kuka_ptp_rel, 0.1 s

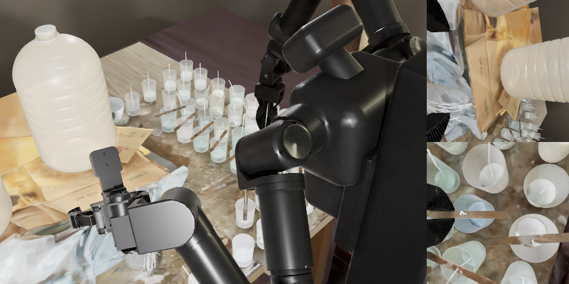R joints 48 -163 -3 -108 119 5 -22, 399 -246 87, -4 12 -99, -96 -28 0, 9. L joints 38 27 83 -149 34 69 -66, 263 447 316, 76 -30 -57, -36 -93 0, 105. Camera -464 849 1114, 56 -55 -62, -71 -71 0

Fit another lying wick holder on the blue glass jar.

R: PTP_REL {A1 -0.07, A2 0.00, A3 0.01, A4 -0.04, A5 0.00, A6 -0.01, A7 -0.01}
R: GRIP(6.6)
